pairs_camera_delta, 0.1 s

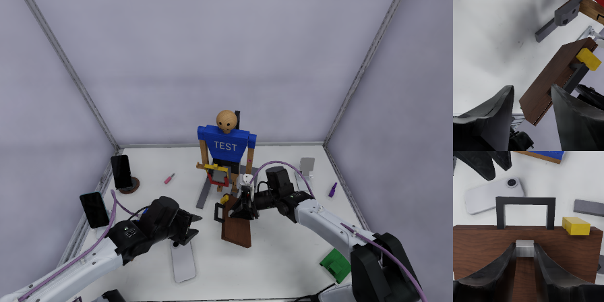R 23 208 719, -95 22 24, 3 -66 75, 20. L -104 243 699, 34 11 93, 30 -95 1, 40. Camera 836, 0 -69 -72

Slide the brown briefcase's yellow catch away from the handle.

R: position x=-8 y=+14 z=+3 rotation rx=+0.0 ry=+4.1 rz=-2.2 grip=-7 | L: position x=-5 y=+18 z=+17 rotation rx=-17.0 ry=+0.4 rz=-1.1
